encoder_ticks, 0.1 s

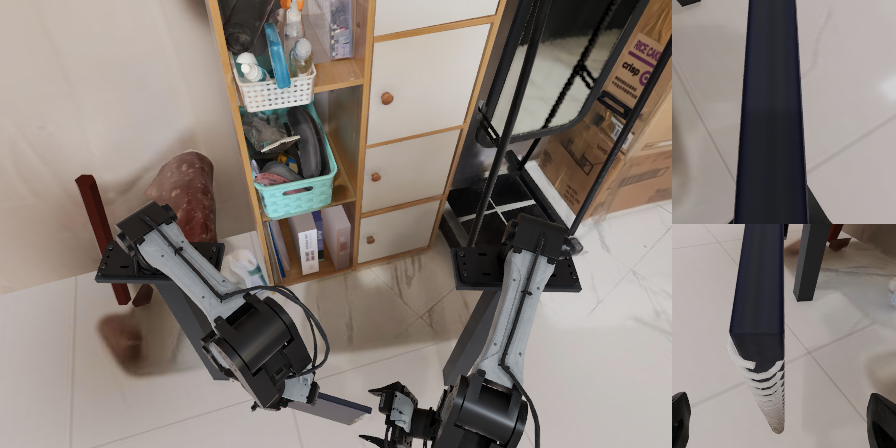R joints 158 196 73 51 67 64, -163 -74 182, 23 90 -36, 97 -22 8, 88. L joints -133 178 43 74 -21 -23, -136 73 214, -5 -58 -81, -97 22 -10, 12. Camera -440 -9 1206, 61 1 -80, 2 -100 0
3840,4274,2883,2632,2814,2779,88,539,4075,2541,2891,1813,1789,12

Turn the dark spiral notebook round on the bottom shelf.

3789,4309,2885,2744,2781,2648,89,539,4075,2541,2892,1813,1789,0
